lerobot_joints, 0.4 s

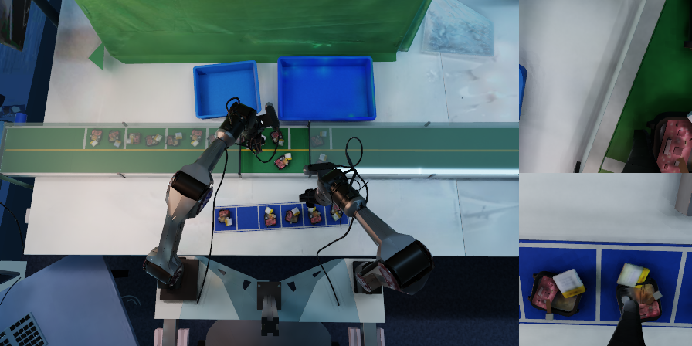R joints 34 86 -53 0 61 27, 213 -157 92, -2 -1 -100, 12 -99 1, 54. L joints -29 132 -112 -6 68 44, 425 48 44, 4 -13 -99, -94 -34 1, 42. Camera 13 2 1231, 24 3 -97, 2 -100 -2
{"right_j1.pos": 33.5, "right_j2.pos": 86.1, "right_j3.pos": -52.9, "right_j4.pos": 0.3, "right_j5.pos": 60.9, "right_j6.pos": 27.1, "right_grip.pos": 54, "left_j1.pos": -28.5, "left_j2.pos": 132.4, "left_j3.pos": -111.8, "left_j4.pos": -6.0, "left_j5.pos": 67.7, "left_j6.pos": 44.2, "left_grip.pos": 42}

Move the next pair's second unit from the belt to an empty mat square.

{"right_j1.pos": 33.5, "right_j2.pos": 86.1, "right_j3.pos": -52.9, "right_j4.pos": 0.3, "right_j5.pos": 60.9, "right_j6.pos": 27.1, "right_grip.pos": 54, "left_j1.pos": -28.6, "left_j2.pos": 126.6, "left_j3.pos": -110.7, "left_j4.pos": -5.9, "left_j5.pos": 67.9, "left_j6.pos": 44.1, "left_grip.pos": 8}
